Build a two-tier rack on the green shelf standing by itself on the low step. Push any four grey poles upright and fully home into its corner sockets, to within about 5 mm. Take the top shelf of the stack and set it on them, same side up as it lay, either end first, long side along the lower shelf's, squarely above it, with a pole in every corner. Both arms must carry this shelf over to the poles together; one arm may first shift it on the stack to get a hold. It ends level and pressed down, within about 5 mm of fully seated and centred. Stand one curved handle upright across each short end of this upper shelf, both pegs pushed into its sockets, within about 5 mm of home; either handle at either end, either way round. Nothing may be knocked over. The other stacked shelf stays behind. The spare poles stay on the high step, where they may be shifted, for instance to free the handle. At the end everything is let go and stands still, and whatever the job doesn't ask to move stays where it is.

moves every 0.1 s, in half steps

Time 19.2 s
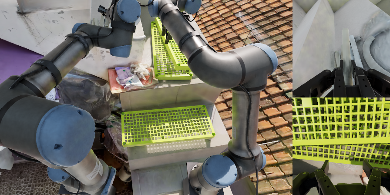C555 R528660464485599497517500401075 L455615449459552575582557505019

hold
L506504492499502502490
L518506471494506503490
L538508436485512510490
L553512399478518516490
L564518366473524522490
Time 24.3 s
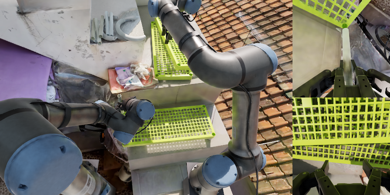C555 R528660464485599497517500401075 L464702382454570556423500437019

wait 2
L502502501
L502504501
L502506501
L502506501
L500506500
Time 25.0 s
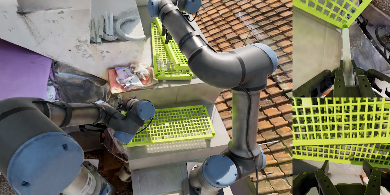C555 R528660464485599497517500401075 L465703382455570556423500437019

L500506500
L500506500
L502508501
L500508500
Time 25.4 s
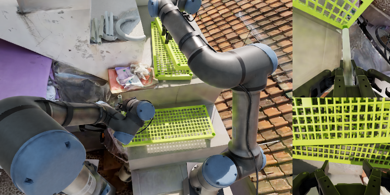C555 R528660464485599497517500401075 L465704382455570556423500437019

L501506498
L501506498
L502506501
L502508501
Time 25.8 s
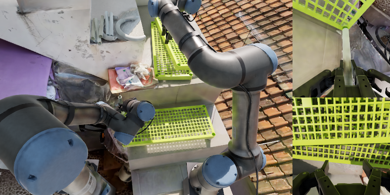C555 R528660464485599497517500401075 L465705382455570556423500437019

L500506500
L500506500
L500506500
L502506501
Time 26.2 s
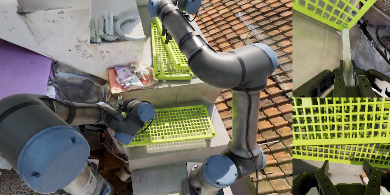C555 R528660464485599497517500401075 L465706382455570556423500437019

L500504500
L500504500
L499504502
L499504502
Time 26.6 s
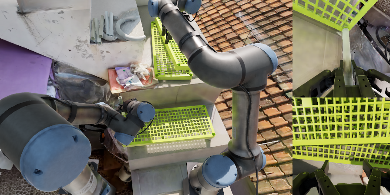C555 R528660464485599497517500401075 L465707382455570556423500437019

L496504503
L496504503
L496506503
L499506502
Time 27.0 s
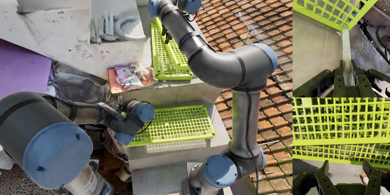C555 R528660464485599497517500401075 L464707383455570556423500437019

L499506502
L498504504
L497504501
L497506501
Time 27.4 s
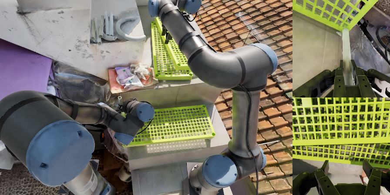C555 R528660464485599497517500401075 L464708383455570556423500437019

L500506500
L500506500
L500506500
L500506500
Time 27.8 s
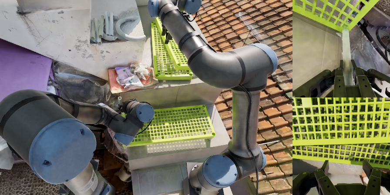C555 R528660464485599497517500401075 L464709383455570556423500437019

L501508498
L501504498
L503504499
L502504501
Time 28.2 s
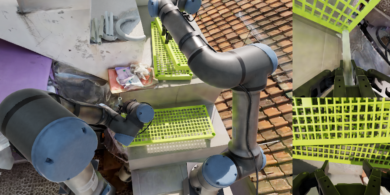C555 R528660464485599497517500401075 L464710383455570556423500437019

L502506501
hold
L500504500
L500504500
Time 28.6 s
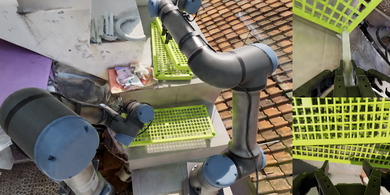C555 R528660464485599497517500401075 L464711383455570556423500437019

L500506500
L500506500
L500506500
L500506500
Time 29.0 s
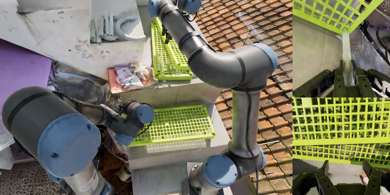C555 R528660464485599497517500401075 L464711383455570556423500437019

L500506500
L500506500
L500506500
L500504500
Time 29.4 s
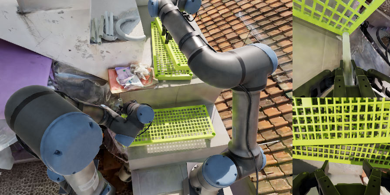C555 R528660464485599497517500401075 L464712383455570556423500437019

L501506498
L500500500
hold
hold
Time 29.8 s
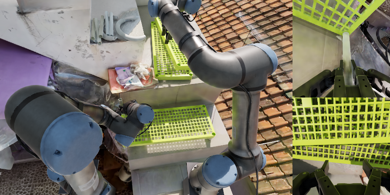C555 R528660464485599497517500401075 L464712383455570556423500437019

hold
hold
R499500502500500500460
R500500500500500500460
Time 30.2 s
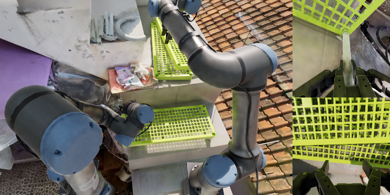C555 R528659464485599497517500401066 L464712383455570556423500437019

R500500500500500500460
R500502500499500502469
R500500500500500500486
R500500500500500500493
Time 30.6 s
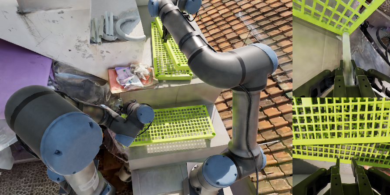C555 R528660464485599497517500401027 L464712383455570556423500437019

hold
hold
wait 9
R494496503504498502500
R479482514514488503500
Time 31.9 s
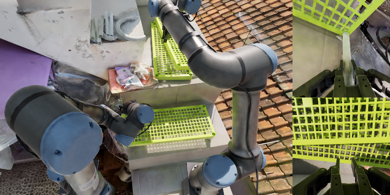C555 R528660465485599497517500401027 L464712383455570556423500437019

R456458524529476504500
R436428532544464503500
R419406534554458504500
R411388532562456503500
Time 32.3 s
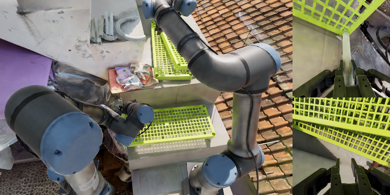C555 R515647471480596521538527412027 L464712383455570556423500437019

R406374523566456503500
R409364513565458500500
R419366503562462499500
R432378496555468499500
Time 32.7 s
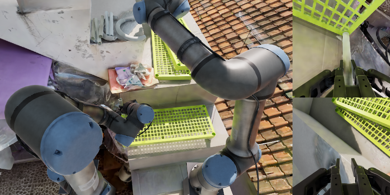C555 R501627473471583548556555438027 L464712383455570556423500437019

R451402490543478500500
R469436490527486501500
R488470493512494499500
R499490497
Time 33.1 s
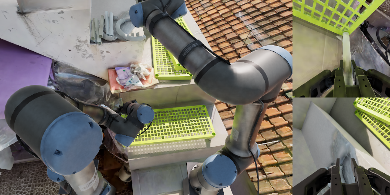C555 R494614472465572560562565456027 L464712383455570556423500437019

R501496498
R501496498
R501496498
R501496498
hold
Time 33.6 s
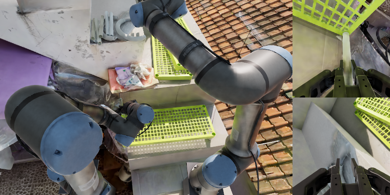C555 R494614472465572560562566457027 L464712383455570556423500437019

hold
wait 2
R472506492504492497500
R400520470515470490500
R316536437526444480500
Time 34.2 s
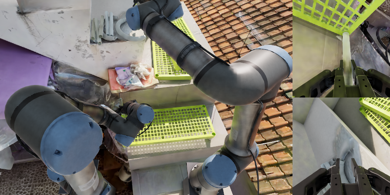C555 R484615469461570560568565467027 L464712383455570556423500437019

R268548408536430474500
R278552397535432476500
R342542417527452483500
R424524460512478490500
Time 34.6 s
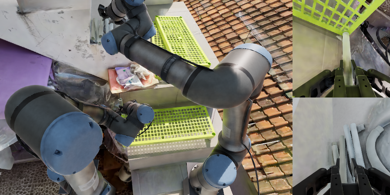C555 R450621452449564557581558508027 L464712383455570556423500437019

R480514492502494496500
R498508504
R499508502
R498508504
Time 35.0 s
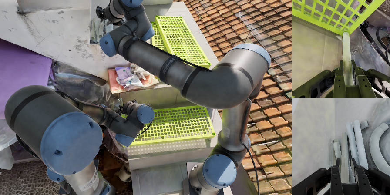C555 R448622452448565556582557509027 L464712383455570556423500437019

R498508504
R498506504
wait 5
R498502499
R496504498
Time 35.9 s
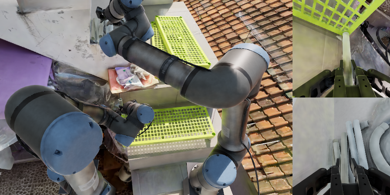C555 R448623452448565556582557509027 L464712383455570556423500437019

R496506500
R496508500
R496508500
R496506498
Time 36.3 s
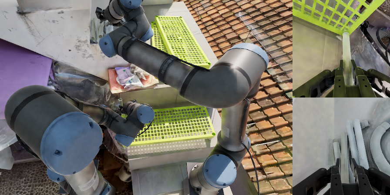C555 R447623452448565556582557509027 L464712383455570556423500437019

R495506497
R496506498
R495506497
R496508500
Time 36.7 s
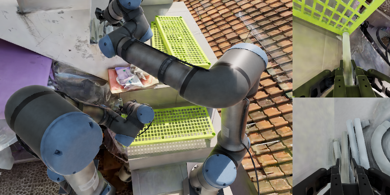C555 R447624452448565556581557509027 L464712383455570556423500437019

R496508500
R496508500500502500500
R496506498
R495508497
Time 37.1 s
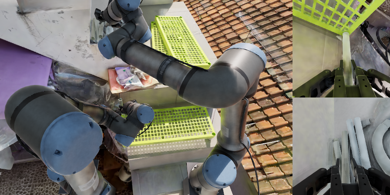C555 R446625452449565557581557508027 L464712383455570556423500437019

R496508498
R496508498
R496508498
R495508497
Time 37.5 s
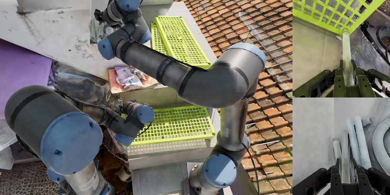C555 R445625452449565557581557508027 L464712383455570556423500437019

R494508499
R496508500
R496508500
R496504498
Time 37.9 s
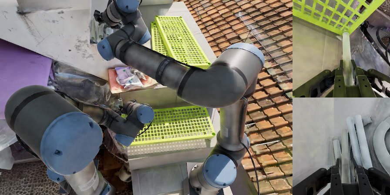C555 R445626452449565556581557508027 L464712383455570556423500437019

R496506498
R496506498
R496508498
R495508497
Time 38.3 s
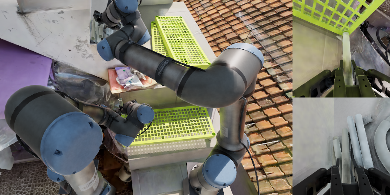C555 R444627452449565557581557508027 L464712383455570556423500437019

R496508498
R496508498
R498506499
R496508498
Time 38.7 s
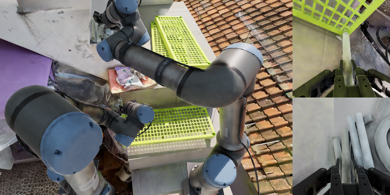C555 R444628452449565557581557508027 L464712383455570556423500437019

R496508498
R496508498
R496508498
R496508498
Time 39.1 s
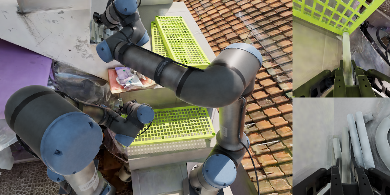C555 R443628452449565557581557508027 L464712383455570556423500437019

R496508498
R496508498
R495508497
R495508497
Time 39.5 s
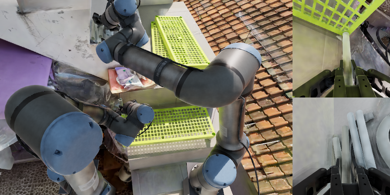C555 R443629452449565557581557508027 L464712383455570556423500437019

R496508500
R496508500
R496508498
R496506498
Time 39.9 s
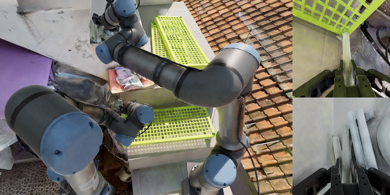C555 R442630452449564557581557508027 L464712383455570556423500437019

R496506498
R500500500
hold
hold
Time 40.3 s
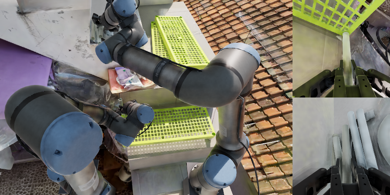C555 R442630452449565557581557508027 L464712383455570556423500437019

hold
hold
R498504499500500500495
R496506500500500500495
R496506500500500500473
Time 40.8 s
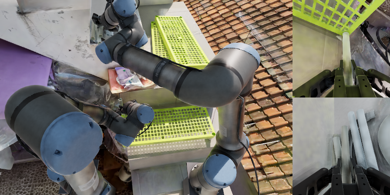C555 R442630452448564557581558509022 L464712383455570556423500437019

R498508499500500500478
R498508499500500500478
R499508497498500499482
R499508497498500499482
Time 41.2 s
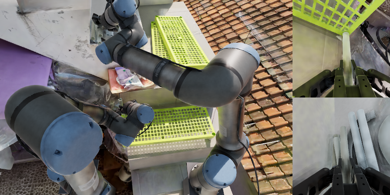C555 R442630452448564557581558509019 L464712383455570556423500437019

R499508497498500499482
R499508497
R499508497
R499508497
R499508497
R499508497
R499508497
R505490498
R513472500
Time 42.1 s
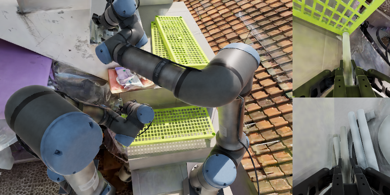C555 R442630452448564557581558509019 L464712383455570556423500437019

R530432482
R544396464
R534416466
R516460483
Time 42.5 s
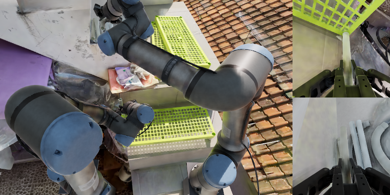C555 R448617448449565556581557508019 L464712383455570556423500437019

R501492498
R501494498
R501494498
R499494497
R501494498
R501496498
hold
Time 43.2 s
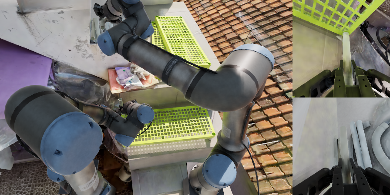C555 R448616448448564557581558508019 L464712383455570556423500437019

hold
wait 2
R516502504499500497490
R565506514498502490490
R636512524494504481490
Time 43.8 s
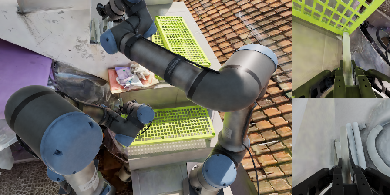C555 R454617449451567556583555507019 L464712383455570556423500437019

R707520528490508472490
R764526517484508467490
R810532491478510464490
R709522486483506477490
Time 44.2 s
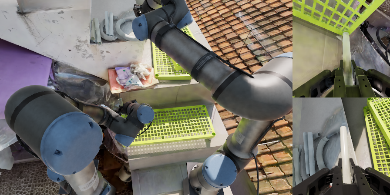C555 R501621451469580551593538498019 L464712383455570556423500437019

R720524460480506478490
R748532427475504475490
R723528432477504479490
R709526407475504482490
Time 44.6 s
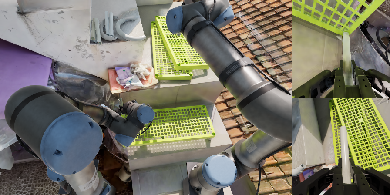C555 R540626440481590540597524491018 L464712383455570556423500437019

R716532374471506487490
R691528386475506487490
R661522374475504491490
R651526355471504494490
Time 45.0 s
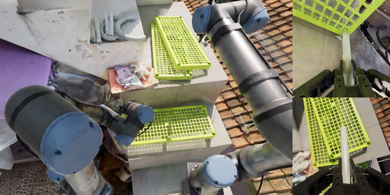C555 R573631418489596525598515485018 L464712383455570556423500437019

R683532307465506497490
R634526327472504501490
R590520364478502502490
R552512414486502501490
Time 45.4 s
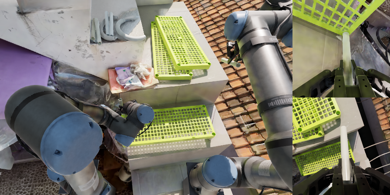C555 R597635389490599509597512480018 L464712383455570556423500437019

R520504463493502501490
R505502491
hold
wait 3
R504542497487502502490
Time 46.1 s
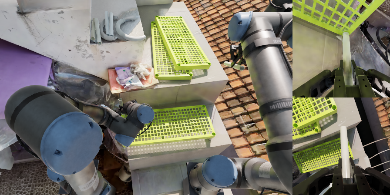C555 R599636386489599507597512479018 L464712383455570556423500437019

R513646480457508509490
R522768437418518518490
R516712443435514516490
R510724399424520521490
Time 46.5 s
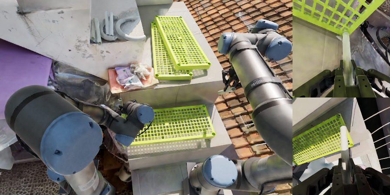C555 R601671377480594471594510467018 L464712383455570556423500437019

R499718355414524525490
R500692367423522523490
R490626377440518520490
R487576412459514514490
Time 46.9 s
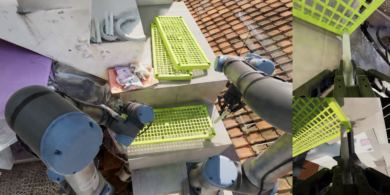C555 R601701354463569438588504452018 L464712383455570556423500437019

R490564425465512511490
R496516482492504503490
hold
hold
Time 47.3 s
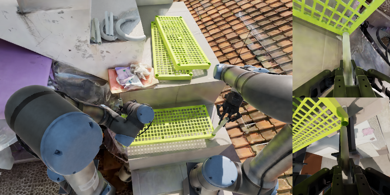C555 R600706348459562433586502449018 L464712383455570556423500437019

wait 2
R502502501
hold
R504504502
R502506501
R504508502
R504506502
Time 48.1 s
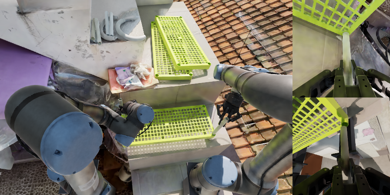C555 R600707349459562434586502449018 L464712383455570556423500437019

R504506500
R504506502
R504506502
R504506502
